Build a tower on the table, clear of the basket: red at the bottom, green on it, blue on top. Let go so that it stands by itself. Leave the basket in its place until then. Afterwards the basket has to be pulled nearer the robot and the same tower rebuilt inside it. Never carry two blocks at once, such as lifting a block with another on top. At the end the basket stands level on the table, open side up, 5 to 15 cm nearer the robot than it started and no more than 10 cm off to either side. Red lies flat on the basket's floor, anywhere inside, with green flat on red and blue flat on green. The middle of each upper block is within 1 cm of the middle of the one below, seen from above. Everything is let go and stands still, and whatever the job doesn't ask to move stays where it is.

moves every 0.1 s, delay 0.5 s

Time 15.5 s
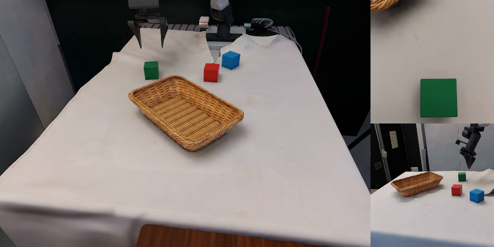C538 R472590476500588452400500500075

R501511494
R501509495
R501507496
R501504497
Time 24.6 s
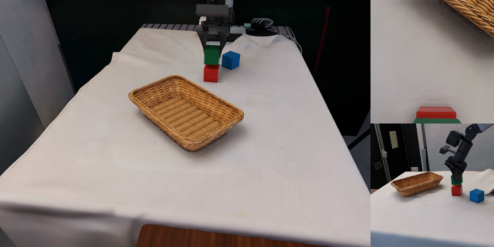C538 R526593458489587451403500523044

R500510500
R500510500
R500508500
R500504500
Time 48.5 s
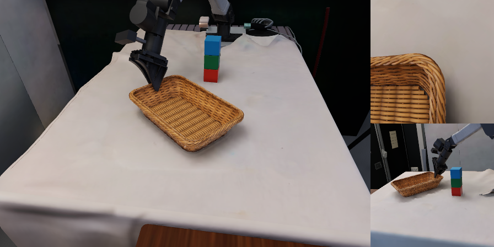C538 R479603423474578443442535574014

R503488519495497502490
R503488512494497502490
R501488503494497502532
R501487498494497502532
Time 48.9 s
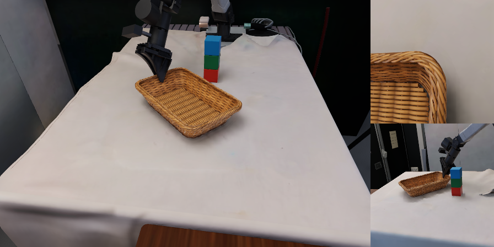C538 R482603438474580447444532576013

R500487496494497502529
R500490497496498502507
R501493499497498501500
R501494500497498501500
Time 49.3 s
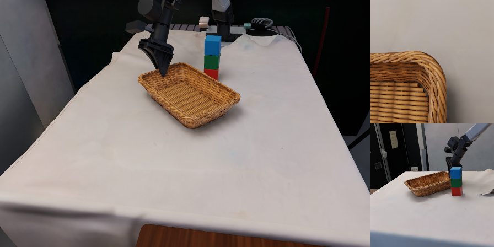C538 R483603446474581447444532577013

R501495500
R500496500
R500488500499500500530
R501480500500500500530
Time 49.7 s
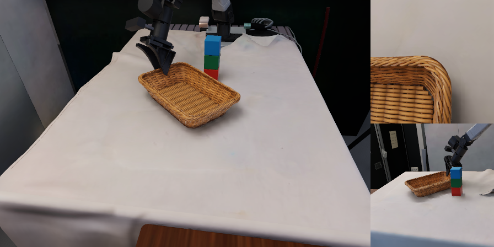C538 R482601446473579444443533575045

R501460501502498501519
R501442501503495502500
R511432506505489504500
R526433516509484505500
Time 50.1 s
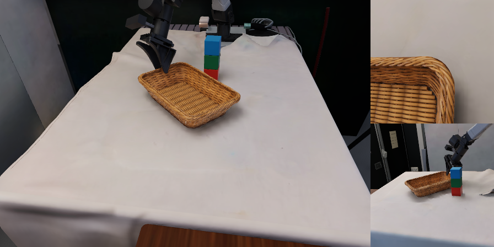C538 R483599446474577442441535573050

R540455526512483504500
R548476529514483502500
R550491530515484501500
R536503525514489499500
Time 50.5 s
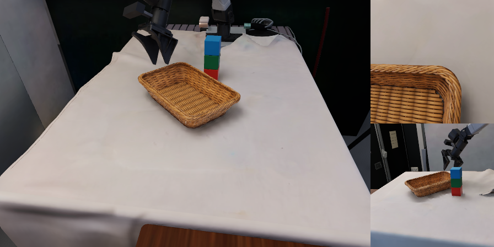C538 R482588445473576441438534571075

R535506527513490500500
R536505528513490501500
R542501530513489503500
R533498523510491503500
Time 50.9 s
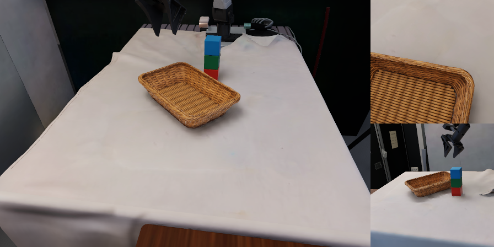C538 R489567449475575438425526561075

R531496523510491503500
R531499526511491503500
R536500530513489504500
R530502525512491503500
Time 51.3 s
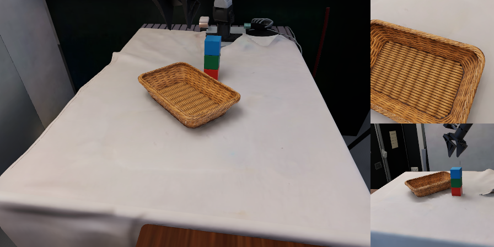C538 R500566455481579442418520554075

R531501525511491503500
R532503525512491504500
R536503528513490505500
R530503524511492504500
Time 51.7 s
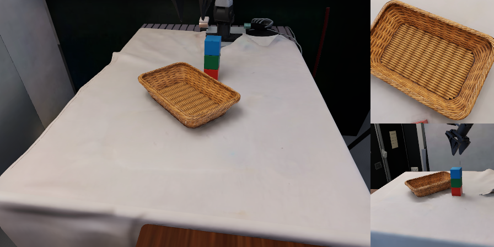C538 R508561459483580442413515546075

R518514515510495503500
R508525507510497503500
R504532502510497503500
R504529497508497503500
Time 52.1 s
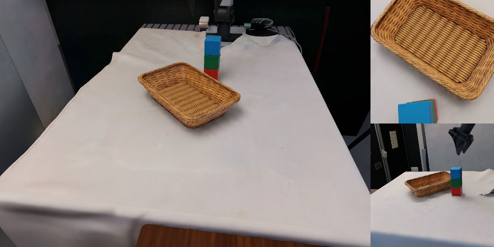C538 R521558466487582445406508534075

R502524493505498503500
R499520491504499503500
R497518491504500502500
R496517491504500502500
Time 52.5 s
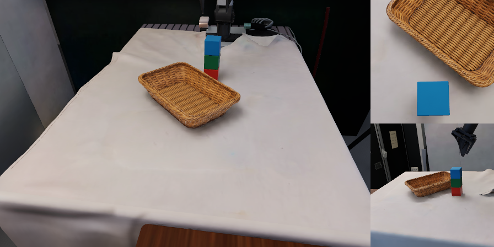C538 R527559469489584447404505528075

R497518492504500502500
R497519494504500501500
R497518495504500501500
R498515496504500501500
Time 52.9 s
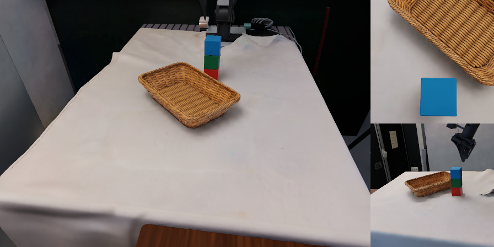C538 R529565469490586450403502524075

R498513497504501501500
R498511498504501501500
R499511499504501501500
R499512499505501501500
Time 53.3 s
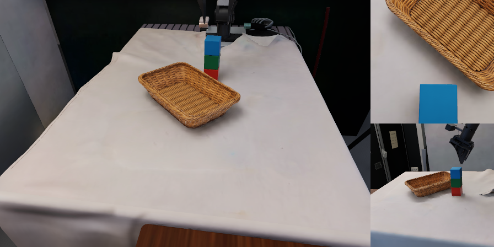C538 R529567467489586450403502524075

R499512500505501501500
R499510500504501500500
R500506501
hold
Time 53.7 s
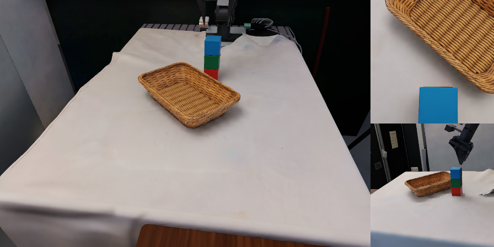C538 R528568466489586449403502524075

hold
hold
hold
R499507496
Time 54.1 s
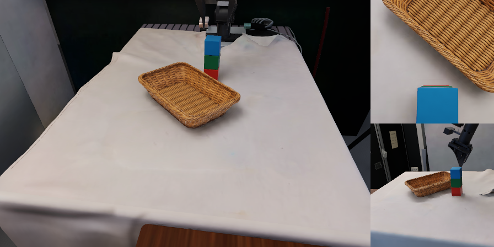C538 R528571466488587452403500524075

R498514492
R496526485
R494534479
R494530479
R494523480
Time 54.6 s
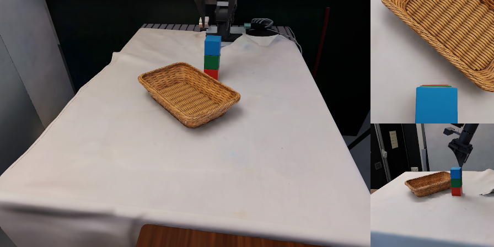C538 R528571466488587453403500524075

R495511483496501501500
R495505485495501501500
R496502489497501501460
R498501493498500501460
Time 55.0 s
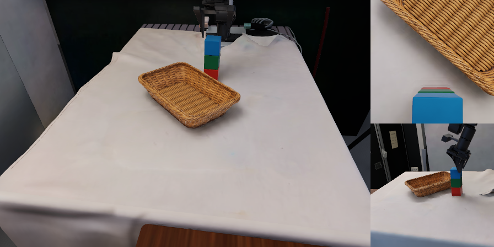C538 R527580464489589456403500524075

R498501496499500500469
R499500497499500500487
R499500497499500500487
R499500497499500500487
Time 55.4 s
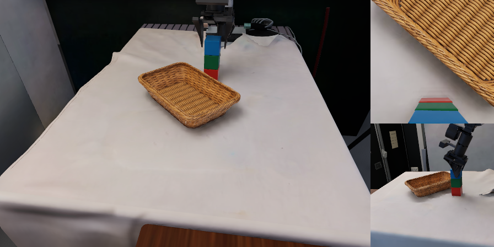C538 R526585460488588454403500525068

R499491498
R499482499
R497462503
R496444506
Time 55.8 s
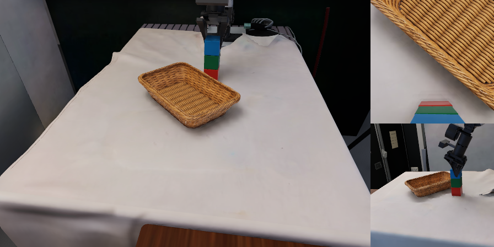C538 R526585459488588454403500525044

R488440523
R482445542
R479469555503499499490
R482488555503497499490
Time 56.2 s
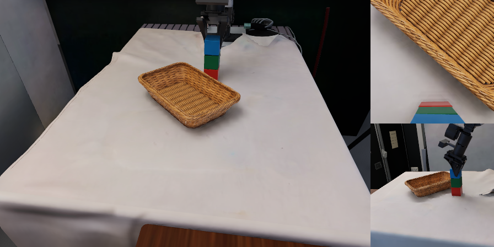C538 R526585459488588454403500525044

R488503547502494499490
R492522539503493498490
R492529529502493499490
R490531519499494500490
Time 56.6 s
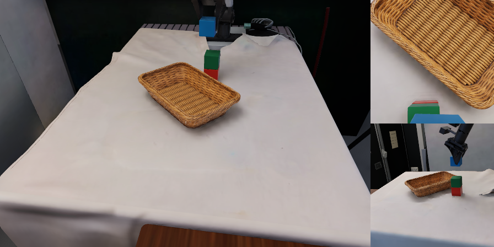C538 R521568462485586451404499528044

R489530505496494501490
R488530495494495502490
R487529487493495503490
R490519486493496503490
